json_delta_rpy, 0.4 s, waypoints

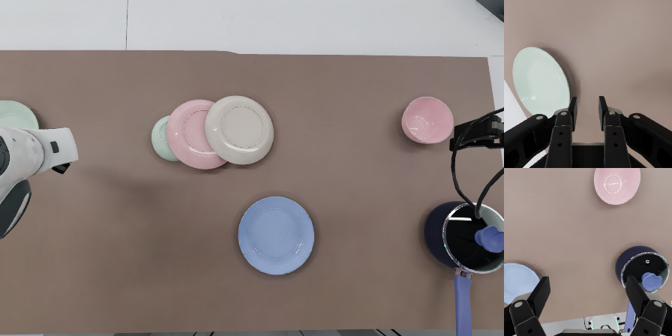R 566 -377 328, 2 -4 -100, -15 -99 3, 88. L 601 484 122, 22 42 -88, -46 -75 -48, 28. Camera 459 6 755, 17 -2 -99, 0 -100 2

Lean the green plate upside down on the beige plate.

{"left": {"position": {"x": -12.9, "y": 97.4, "z": -56.1}, "rotation": {"roll": 9.1, "pitch": -7.1, "yaw": -11.0}}}
